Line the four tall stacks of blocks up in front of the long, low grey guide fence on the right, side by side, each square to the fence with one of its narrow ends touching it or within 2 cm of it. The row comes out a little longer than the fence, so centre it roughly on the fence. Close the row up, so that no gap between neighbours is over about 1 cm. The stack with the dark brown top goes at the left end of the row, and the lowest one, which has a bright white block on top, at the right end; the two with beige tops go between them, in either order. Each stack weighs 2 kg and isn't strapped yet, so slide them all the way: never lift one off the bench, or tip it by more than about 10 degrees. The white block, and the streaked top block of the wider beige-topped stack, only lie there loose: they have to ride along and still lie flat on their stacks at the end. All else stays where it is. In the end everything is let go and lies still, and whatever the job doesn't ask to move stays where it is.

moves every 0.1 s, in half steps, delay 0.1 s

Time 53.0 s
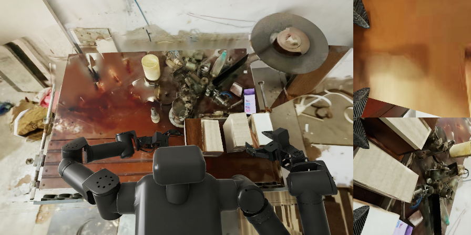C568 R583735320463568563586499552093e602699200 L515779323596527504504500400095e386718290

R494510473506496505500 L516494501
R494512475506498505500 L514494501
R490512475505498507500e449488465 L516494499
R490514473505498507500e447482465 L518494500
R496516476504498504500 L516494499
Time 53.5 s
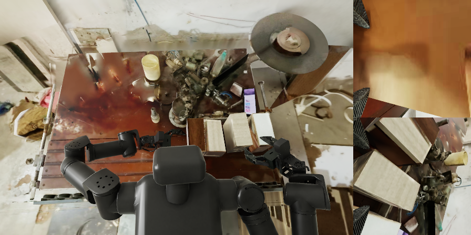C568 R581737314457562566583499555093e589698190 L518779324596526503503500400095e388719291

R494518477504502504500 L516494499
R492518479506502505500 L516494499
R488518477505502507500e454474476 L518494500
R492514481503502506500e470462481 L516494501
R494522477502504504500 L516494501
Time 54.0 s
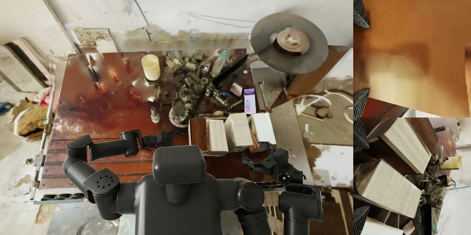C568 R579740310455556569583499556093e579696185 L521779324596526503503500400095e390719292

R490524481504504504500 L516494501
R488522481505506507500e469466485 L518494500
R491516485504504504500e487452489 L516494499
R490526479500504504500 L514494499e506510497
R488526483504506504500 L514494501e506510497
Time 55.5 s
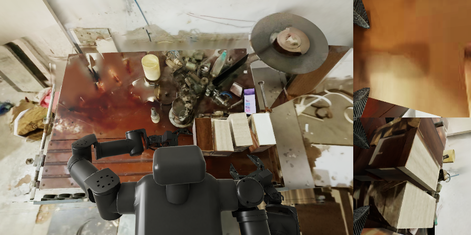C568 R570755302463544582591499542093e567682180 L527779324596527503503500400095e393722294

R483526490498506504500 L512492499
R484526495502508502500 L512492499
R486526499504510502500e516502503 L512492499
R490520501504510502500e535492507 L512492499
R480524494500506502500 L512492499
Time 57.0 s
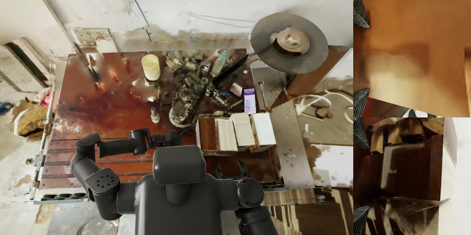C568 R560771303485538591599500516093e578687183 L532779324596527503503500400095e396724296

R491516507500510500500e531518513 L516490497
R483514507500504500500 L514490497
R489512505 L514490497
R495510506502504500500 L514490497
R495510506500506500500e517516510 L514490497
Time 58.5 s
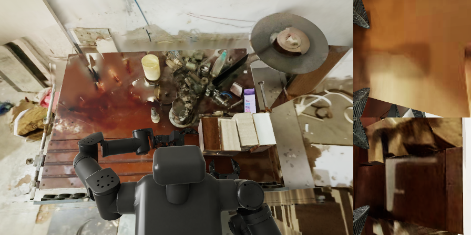C568 R556778307497537593600500503093e583698187 L536779324596527503503500400095e399725297

R495506508500506500500e505516507 L512490497e506510497
R495502510e509514509 L512490497
R493500507 L512490497
L510490497
L508490497
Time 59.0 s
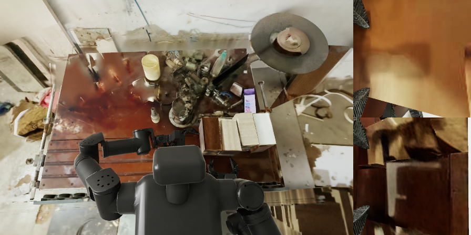C568 R556779308500537593600500500093e583700188 L537779325596527503503500400095e399726297

L508490497
L508490497
L508490497
L508490497
L508490497
L508490497
L508490497
L508490497
L508490497
L508490497
R498500500 L508490497
L510490497
R500500500500498500500 L514490497
R500500500 L516490497
R498500500502496500500 L516490497
R498502500502494500500 L514490497
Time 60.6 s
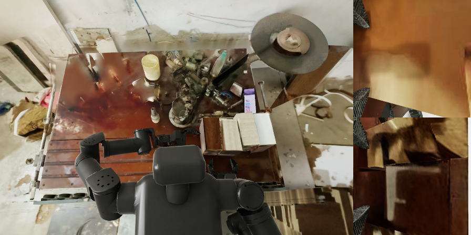C568 R555778308498537593600500502093e584700188 L538779325596527503503500400095e400726297

R500502500502494500500 L514490497
R498500502502494500500 L514490497
R498500502500494500500 L514490495
R498500502502494500500 L514490495
R498500504502494500500 L506488497
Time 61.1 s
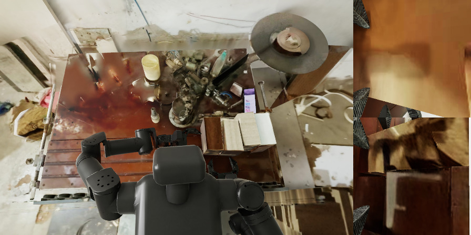C568 R554779309493536593600500507093e586700189 L539779325596527503503500400095e401727298

R500502504500494500500 L498488496
R499500506502494500500 L490488495
R497500506502494500500 L482492498
R499500512 L474496500
R501500516500498500500 L472496499
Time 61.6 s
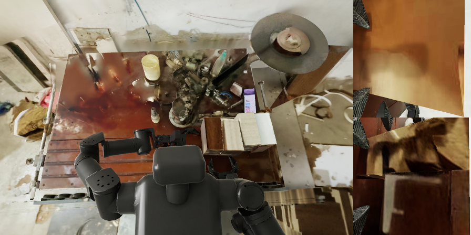C568 R554779310488535593599500513093e588701191 L536777324597526503503500400095e399726297

R499498514 L482496498
R501496514 L484498499
R501494516 L482496496
R500494518 L478498498
R500492518 L480498498
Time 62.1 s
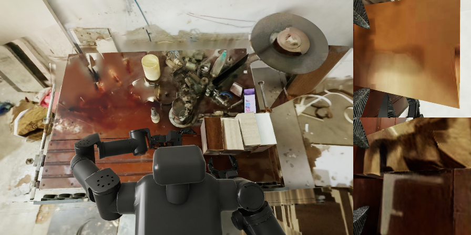C568 R554780313488535593599500513094e589703192 L531776324597526503503500400095e395724295

R500492518 L482498498
R501492516 L484498499
R501492516 L486498499e489502487
R501492512 L492500499e493504487
R501492512 L492498499
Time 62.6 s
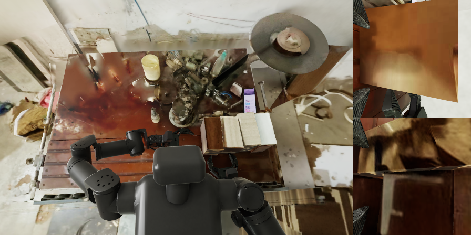C568 R553780315488535593599500513094e590705193 L528776323597526503503500400095e392723293

R501494514 L490498499
R501494514 L488498501
R501492516 L490498499
R501490514 L492498499
R501490516 L494498499
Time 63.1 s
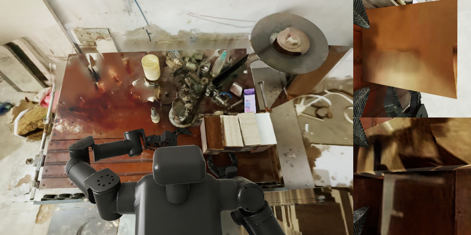C568 R553780317487536592599500514096e590706194 L526776323597526503503500400095e391722291

R503490516 L494498499
R502490518 L492498499
R502490518 L492498499
R503490516 L496498500
R503490516
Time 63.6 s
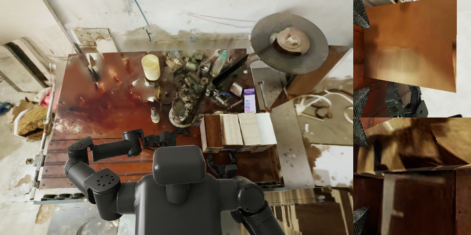C568 R553780319487536592599500514096e590707194 L524776323597526503503500400095e390722291

R503490516
R503490514
R501490510
R501490508
R501490506
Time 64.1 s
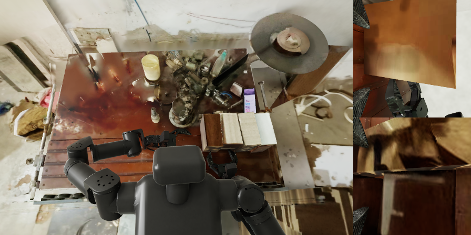C568 R553780320487536592599500514096e590708195 L524776323597526503503500400095e390722291

R501490506
R501490508
R501490506
R501490506
R501490506
R501490506
R501490506
R501490506
R501490506
R501490506
R502490500
R505488494
R505490488
R504494482
R502498478
R502500480
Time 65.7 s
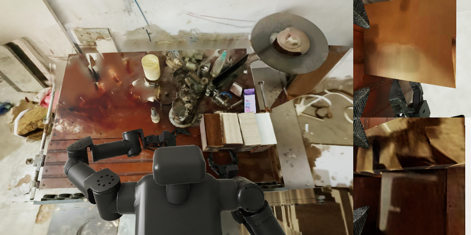C568 R554777318487534593599500514093e590706194 L524776323597526503503500400095e390722291

R502502482
R503502488
R503504488
R503502486
R501504484
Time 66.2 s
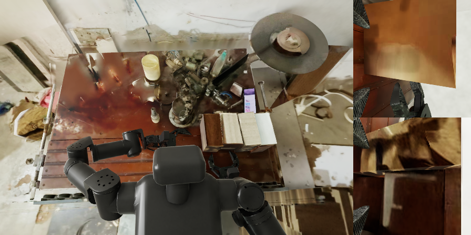C568 R554776316487534593599500513093e590703193 L524776323597526503503500400095e390722291

R501504484
R501504484
R503504486
R503504486
R503504486
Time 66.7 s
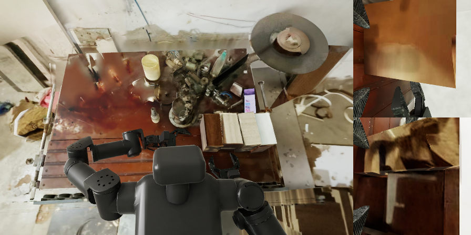C568 R555776313487534593599500513093e590701192 L524776323597526503503500400095e390722291

R501504488
R501504488
R503502486
R503502484
R501504488
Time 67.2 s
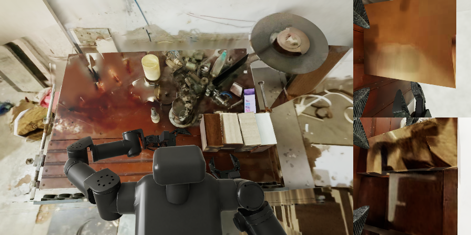C568 R555775311487534593599500513093e590699191 L524776323597526503503500400095e390722291

R501506492
R501506494
R501506494
R500504496
R500504496
R500504496
R500504496
R500502496
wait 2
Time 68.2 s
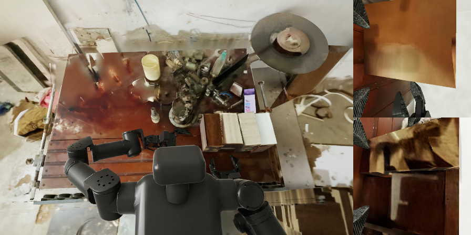C568 R555776310488534593599500513093e590699191 L524776323597526503503500400095e390722291

hold
hold
hold
hold
hold
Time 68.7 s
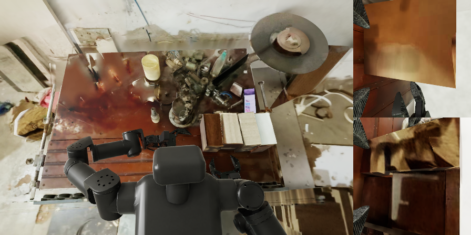C568 R555776310488534593599500513093e590698191 L524776323597526503503500400095e390722291

hold
hold
hold
hold
hold
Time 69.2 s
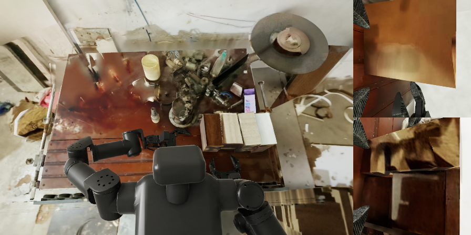C568 R555776310488534593599500513093e590698191 L524776323597526503503500400095e390722291

hold
hold
hold
hold
hold
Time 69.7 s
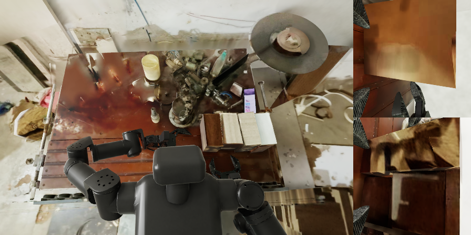C568 R555776310488534593599500513093e590698191 L524776323597526503503500400095e390722291

done
